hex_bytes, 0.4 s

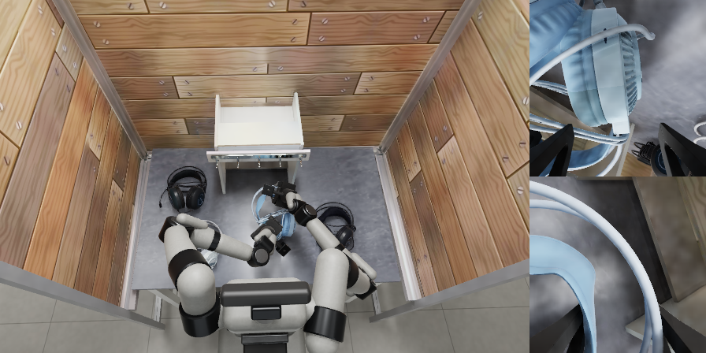R 64 1230 607, -46 71 54, 29 -45 84, 47. L 24 1249 452, -7 84 53, -71 34 -62, 69. Camera 1394, 1 88 48, 100 -2 0

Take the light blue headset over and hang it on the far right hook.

7FC8017FF8037FF7F8FCC79988270D7DD871820387
